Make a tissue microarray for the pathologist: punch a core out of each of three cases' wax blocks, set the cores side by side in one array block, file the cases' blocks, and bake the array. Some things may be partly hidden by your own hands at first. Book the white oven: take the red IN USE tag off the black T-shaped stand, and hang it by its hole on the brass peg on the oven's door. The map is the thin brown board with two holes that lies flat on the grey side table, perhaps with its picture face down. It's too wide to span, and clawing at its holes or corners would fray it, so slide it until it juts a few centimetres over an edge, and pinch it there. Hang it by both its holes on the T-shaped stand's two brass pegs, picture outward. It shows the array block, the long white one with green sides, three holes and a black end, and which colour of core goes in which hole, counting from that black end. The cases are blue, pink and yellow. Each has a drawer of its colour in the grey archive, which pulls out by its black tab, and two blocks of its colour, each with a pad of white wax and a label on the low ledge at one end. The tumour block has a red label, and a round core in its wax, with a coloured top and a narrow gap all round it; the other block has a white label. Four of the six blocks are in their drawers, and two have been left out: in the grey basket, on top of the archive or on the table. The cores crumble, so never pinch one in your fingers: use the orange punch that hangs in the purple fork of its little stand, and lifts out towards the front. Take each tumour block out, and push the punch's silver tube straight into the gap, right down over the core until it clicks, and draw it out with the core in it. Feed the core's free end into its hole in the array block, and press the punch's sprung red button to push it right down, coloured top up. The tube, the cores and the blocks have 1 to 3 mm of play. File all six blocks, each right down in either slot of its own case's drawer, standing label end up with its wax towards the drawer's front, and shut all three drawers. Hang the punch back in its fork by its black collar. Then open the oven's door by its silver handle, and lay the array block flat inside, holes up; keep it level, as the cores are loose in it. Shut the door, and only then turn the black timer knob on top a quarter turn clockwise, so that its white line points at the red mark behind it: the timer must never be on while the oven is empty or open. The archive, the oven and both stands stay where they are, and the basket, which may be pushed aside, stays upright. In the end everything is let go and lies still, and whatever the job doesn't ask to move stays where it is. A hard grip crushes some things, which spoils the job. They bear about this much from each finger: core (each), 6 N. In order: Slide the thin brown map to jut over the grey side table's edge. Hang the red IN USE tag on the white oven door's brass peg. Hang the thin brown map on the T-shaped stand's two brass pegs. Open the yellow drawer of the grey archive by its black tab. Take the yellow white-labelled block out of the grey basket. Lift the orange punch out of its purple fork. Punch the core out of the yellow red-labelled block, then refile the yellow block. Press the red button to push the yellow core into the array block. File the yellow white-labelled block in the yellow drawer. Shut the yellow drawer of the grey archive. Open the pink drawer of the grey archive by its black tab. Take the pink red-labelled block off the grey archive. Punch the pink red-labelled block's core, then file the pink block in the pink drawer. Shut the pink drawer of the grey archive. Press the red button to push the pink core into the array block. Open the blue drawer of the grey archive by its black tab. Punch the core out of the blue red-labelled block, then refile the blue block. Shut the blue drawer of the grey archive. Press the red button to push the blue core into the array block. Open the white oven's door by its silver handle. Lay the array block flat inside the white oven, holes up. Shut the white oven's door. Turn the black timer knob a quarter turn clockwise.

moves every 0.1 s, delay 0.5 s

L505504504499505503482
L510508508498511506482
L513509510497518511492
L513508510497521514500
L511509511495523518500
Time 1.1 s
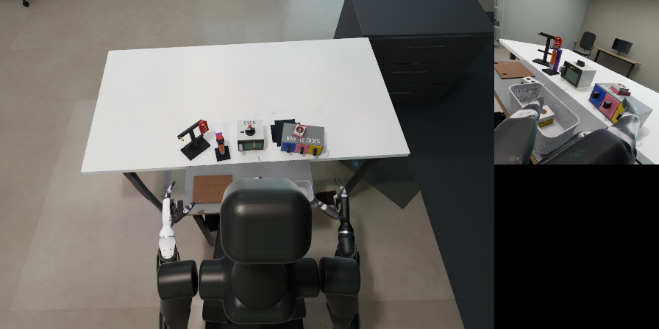C562 R569756356427507568564474572092e579779248 L437756351576497565437470572089e434781246

L511510513494524520500
L511508513494524523500
L512506513494523524500
L512506514493521525500
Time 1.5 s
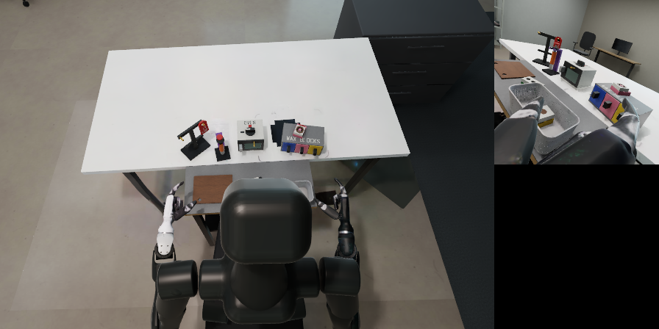C562 R569756356427507568564474572092e579779248 L440759354585507552453468582072e426779250

L511506515493520525500
L512506516493518526500
L512506517493516528500
L514507518492513528500
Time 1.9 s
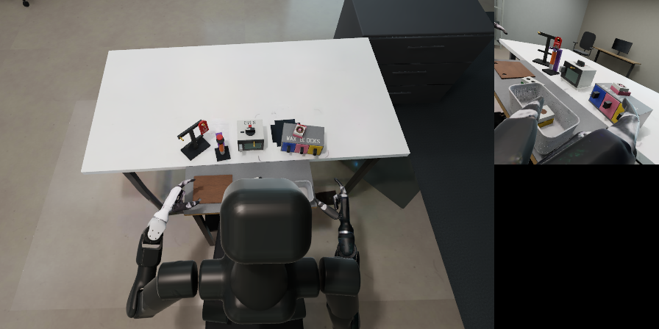C562 R569756356427507568564474572092e579779248 L445764358592534521490469594072e407772263

L515508520492511528500
L518510522494509525500
L518512524495508522500
L523515523496504512500
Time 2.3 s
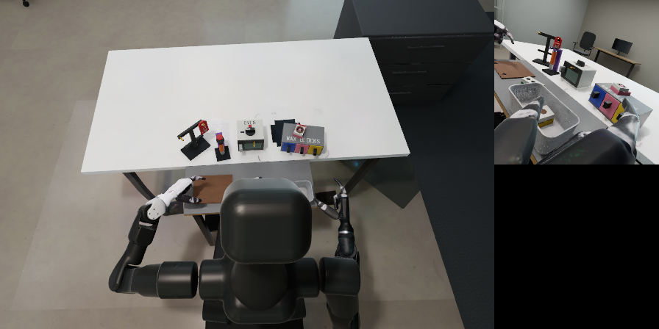C562 R569756356427507568564474572092e579779248 L450769362576565493523484596072e395762281

L522518522497501507500
L512512513498500503500
L507504504
L503500500
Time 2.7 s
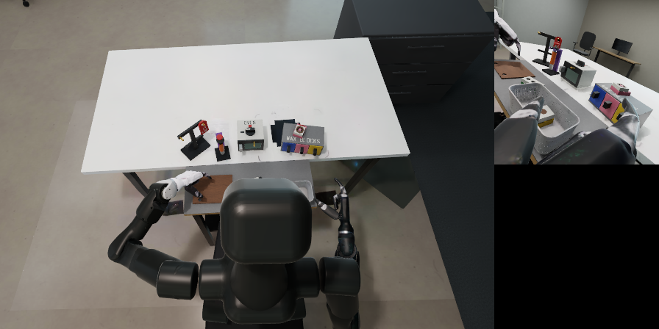C562 R569756356427507568564474572092e579779248 L453776369543587476536508593072e395755302

hold
hold
L502501501
L503504503
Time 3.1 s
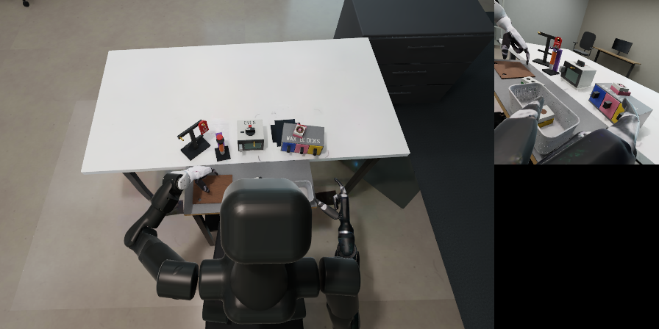C562 R569756356427507568564474572092e579779248 L458781376535590472536514592072e404758312

L504505505
L504505505
L504505506
L503504505
L503505505
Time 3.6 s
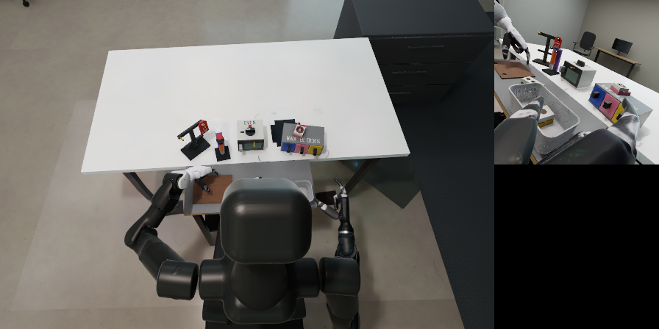C562 R569756356427507568564474572092e579779248 L459782377535589472536515592072e404758312

L504505506500501500500e511506503
L504505506e512507504
L506504505
L504505505
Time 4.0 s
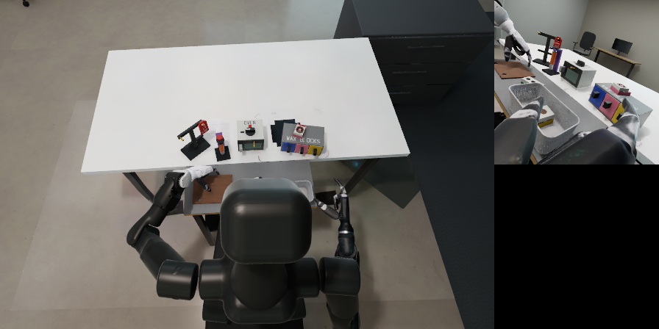C562 R569756356427507568564474572092e579779248 L459784378535589471536516592072e406759313

L503504505
L502504505
L501505505
L500505504
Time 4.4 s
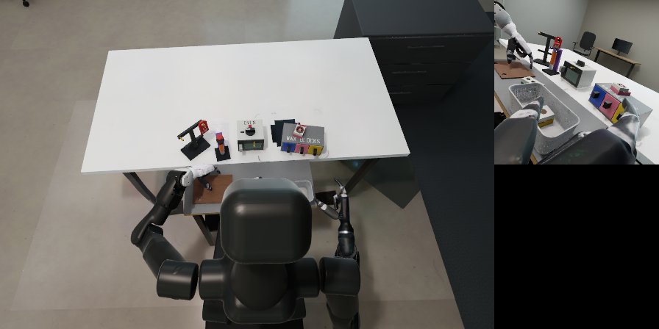C562 R569756356427507568564474572092e579779248 L460786381534589471537516592072e408760314

L500505503
L500505504
L501505503
L501505503e507505501
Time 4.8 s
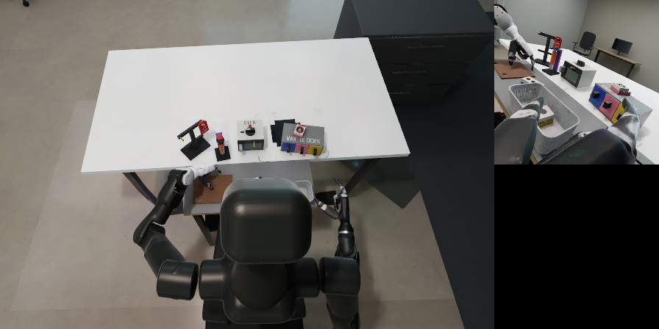C562 R569756356427507568564474572092e579779248 L461788382534589470537516592072e410761315

L500500500
L500500500
hold
hold
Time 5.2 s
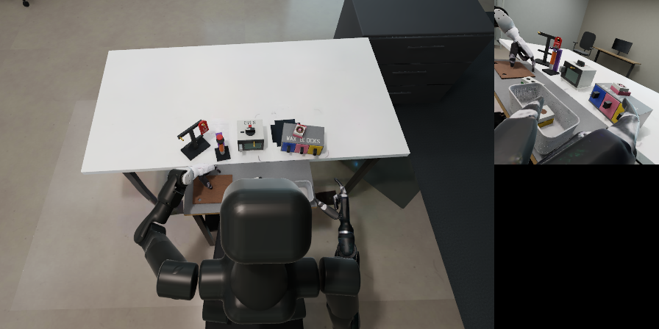C562 R569756356427507568564474572092e579779248 L460790384534589471537516592072e410761315

hold
L500501493
L500503486
L501505480499502500500
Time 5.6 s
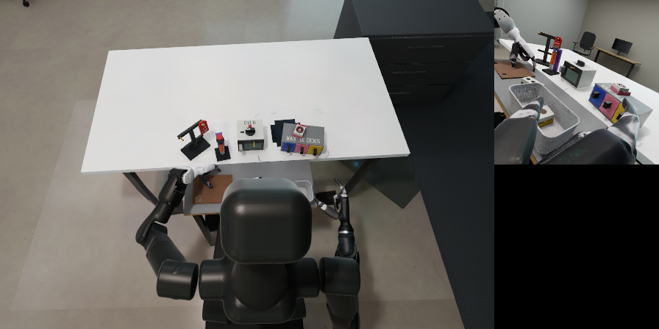C562 R569756356427507568564474572092e579779248 L460790385534590471537515592072e411762315

L502507478499505500500
L500507478499506501500
L499507478499506501500
L498508477498506501500
L498509476498506501500
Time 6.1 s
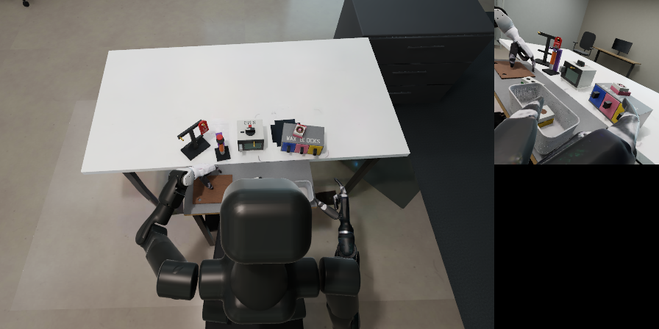C562 R569756356427507568564474572092e579779248 L461790382534589471539514591072e411763314

L497509476498506501500
L497510475497507501500
L496509475497507501500
L495509474496506501500
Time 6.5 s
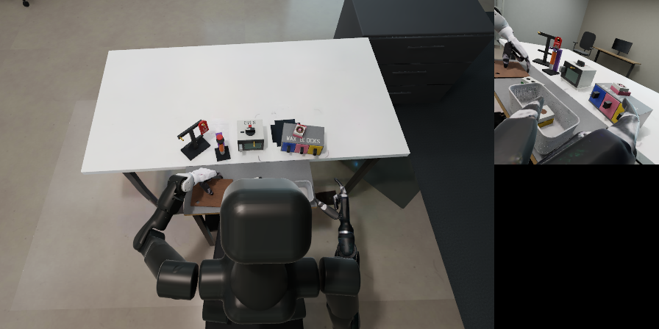C562 R569756356427507568564474572092e579779248 L462790376532590471545513589072e409764310

L494510474496506501500
L493512476497506502500e485494488
L493511480497504502500e485492491
L493510482496503503500
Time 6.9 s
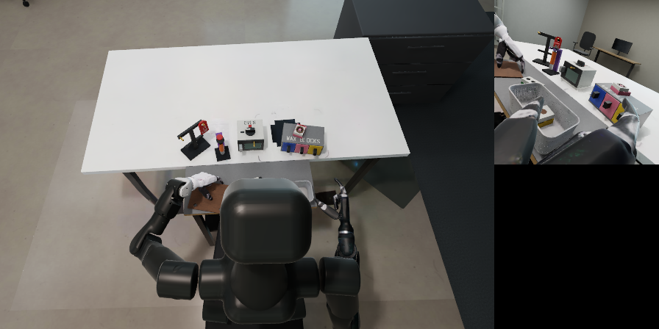C562 R569756356427507568564474572092e579779248 L462790370530590470551511585072e406764306

L493509482496502503500
L494510482496501502500
L495510483496501502500
L495509484496501502500
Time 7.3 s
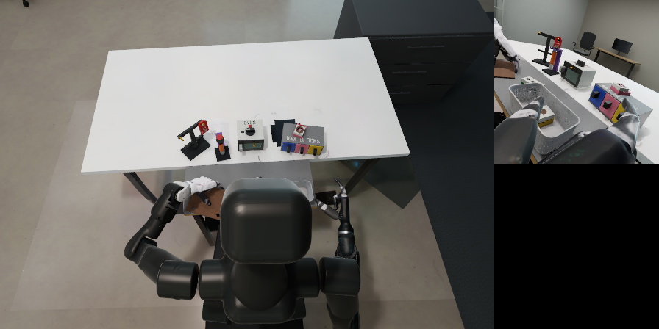C562 R569756356427507568564474572092e579779248 L462790364529590468558510581072e403763302

L496509485496501502500
L496509488497501501500
L497508491497500501500e495497496
L497508492496500502500e495497497
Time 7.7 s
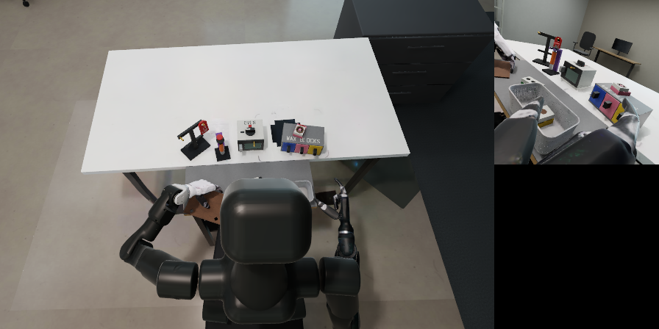C562 R569756356427507568564474572092e579779248 L461790361528590467560511580072e400762300

L496507492496500502500
L500500500500500500500
hold
hold
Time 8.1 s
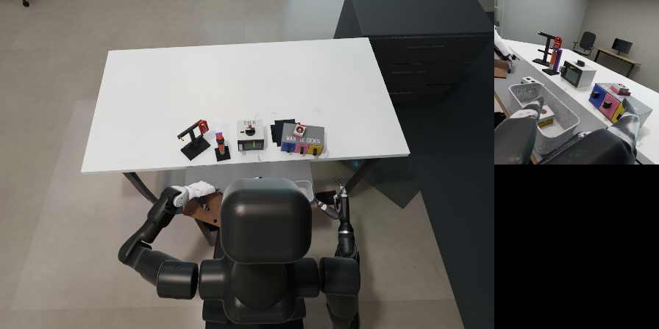C562 R569756356427507568564474572092e579779248 L460790359527590467560511579072e399762299

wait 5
L500497502
L501494505
L500485506
L501477506
L500470515506499499490
L499468523510499498490
L497469527517498498500
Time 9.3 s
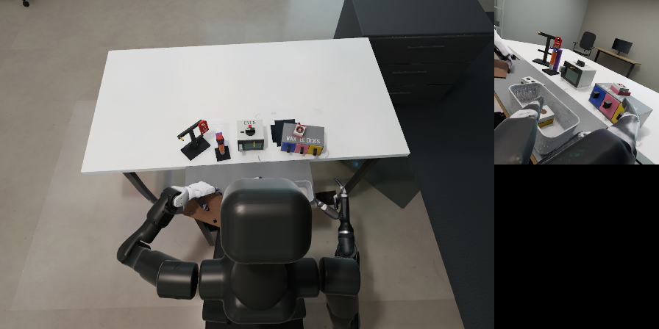C562 R569756356427507568564474572092e579779248 L460790358528590466560511579072e399761299

L496469529523497497500
L496467530528498496500
L496466532531498495500
L496467535531497497500
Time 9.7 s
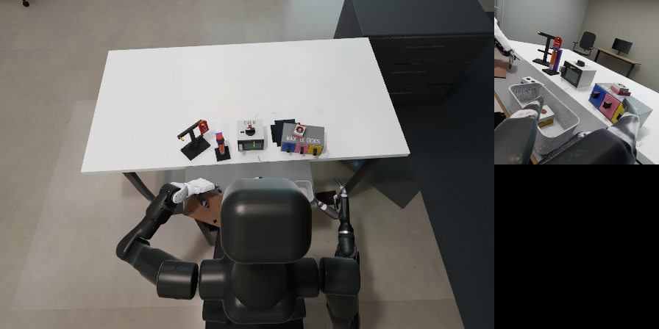C562 R569756356427507568564474572092e579779248 L460784361528590467559511580065e398759302

L496467538531497499500
L499466541526498503500
L499466544521498508500
L499464549515498515500
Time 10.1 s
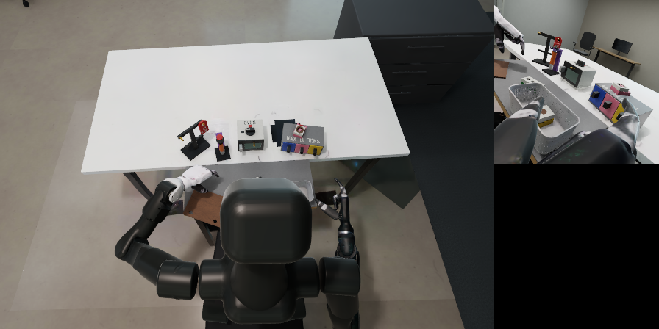C562 R569756356427507568564474572092e579779248 L459771373532595500557481580062e398758302

L500463551509498520500
L499465554503498525500
L498466556500498527500
L499472553500499524500
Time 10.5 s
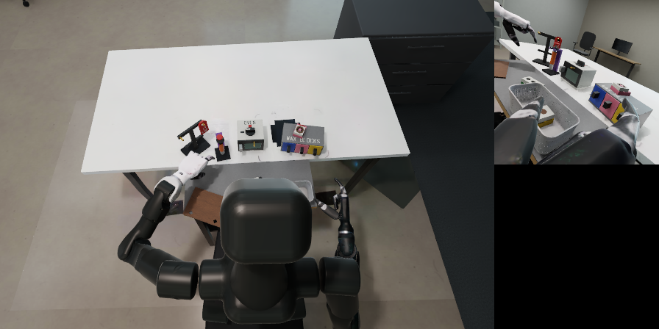C562 R569756356427507568564474572092e579779248 L456760387527589536555455570062e399759304

L500477549500500521500
L500489542500501513500e517461533
L499496538500501507500e514468524
L499496523501500503500
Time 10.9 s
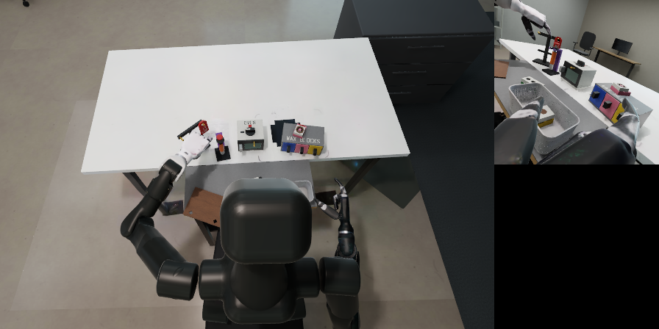C562 R569756356427507568564474572092e579779248 L453753406498591542564469570062e403748321

L501494510
L505494502
L504496501
L503496501
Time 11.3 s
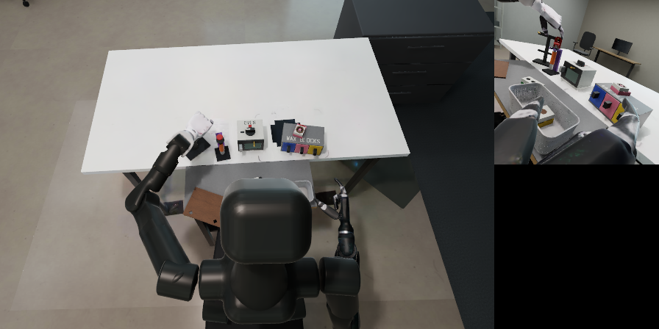C562 R569756356427507568564474572092e579779248 L451750423476589539569487571062e409734336

L503496501
L502497501
L502498500
hold
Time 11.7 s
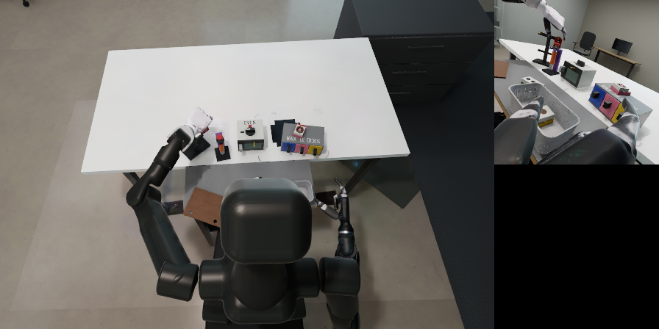C562 R569756356427507568564474572092e579779248 L450750427474588539569489572062e411730339

hold
hold
hold
L499503503
L498505504
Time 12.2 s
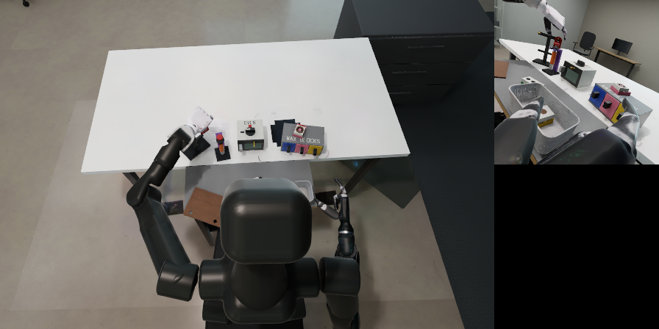C562 R569756356427507568564474572092e579779248 L451749427474588539569488571062e411730339

L498505505
L498506505e498492502
L498507505e497490502
L495505505
L493501504
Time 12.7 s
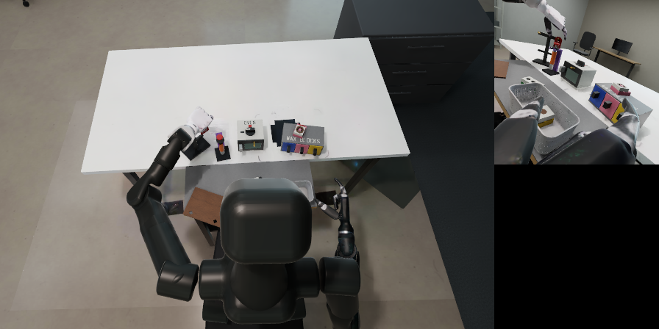C562 R569756356427507568564474572092e579779248 L451749427475588540569488571062e411730339

L496500502
L498500501
L498500501
hold
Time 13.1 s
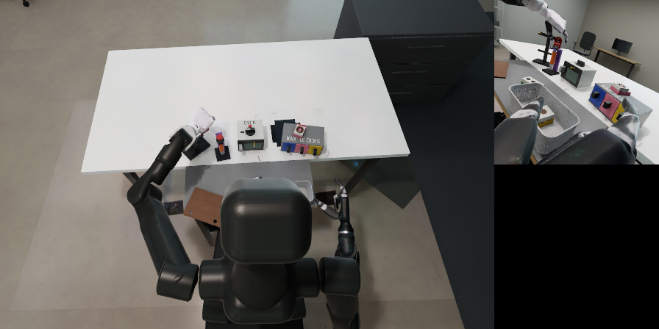C562 R569756356427507568564474572092e579779248 L452752429475588540571488570062e412728340

hold
hold
hold
L496499500
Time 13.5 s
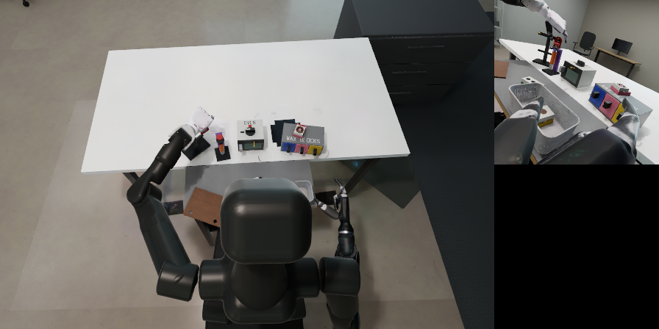C562 R569756356427507568564474572092e579779248 L451752429475588540570488570062e412728340

L494499500
L495500500500499500460
L497500500500500500460
L499501499500500500463
L499501499500500500465
L499501499500500500465
L499501499500500500465
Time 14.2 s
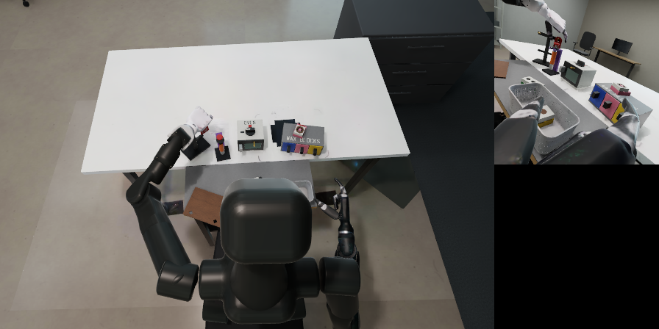C562 R569756356427507568564474572092e579779248 L449752430475588540570488571051e411728340

L501498499
L503494498
L505495495499500500490e496491500
L506498492e494493499
